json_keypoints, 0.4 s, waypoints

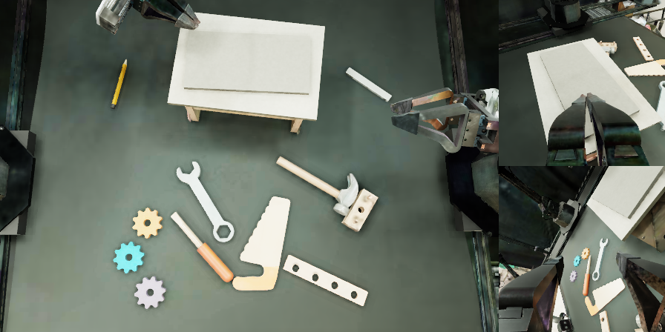R 51 -208 238, 20 95 -22, 53 -30 -80, 56. L 209 69 200, -43 -84 -33, -89 46 0, 0. Camera -113 -10 711, 20 -1 -98, -1 -100 1
{"right": {"points": [27.2, -322.7, 264.2, 31.3, -197.0, 268.1, 71.5, -219.4, 207.6]}, "left": {"points": [260.3, 169.9, 239.9, 199.8, 73.7, 199.9, 217.6, 64.6, 200.0]}}

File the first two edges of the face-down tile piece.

{"right": {"points": [38.7, -330.9, 252.9, 64.4, -208.5, 248.5, 79.2, -234.4, 184.3]}, "left": {"points": [278.4, 155.1, 231.8, 210.1, 66.6, 187.0, 227.0, 55.9, 186.7]}}
